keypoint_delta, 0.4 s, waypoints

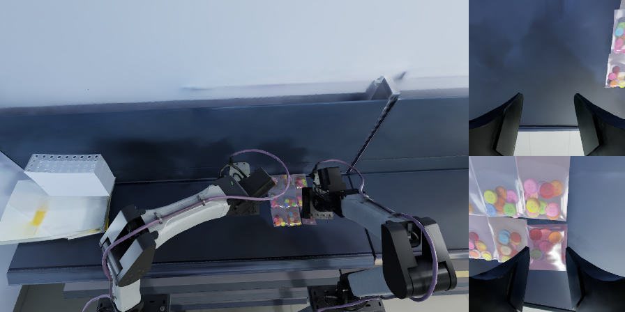R 254 893 368, -17 91 38, 98 17 4, 44. L 9 804 354, -1 86 51, 100 -2 5, 64. Camera 914, -1 82 57, 100 1 0

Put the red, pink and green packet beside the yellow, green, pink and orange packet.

R500497501510502503489498502 L500504500503501499494499499
